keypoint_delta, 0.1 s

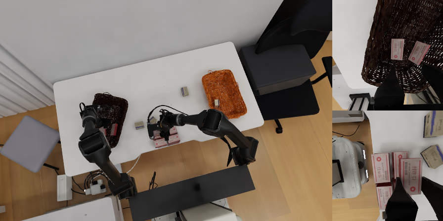R -23 1347 295, -17 99 -3, -21 0 98, 38. L -358 1299 307, -3 100 -4, 99 3 14, 56. Camera 1428, 0 96 29, 100 0 0

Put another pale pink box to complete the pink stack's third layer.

R489499493486498536500498461 L498500500502501501493499500
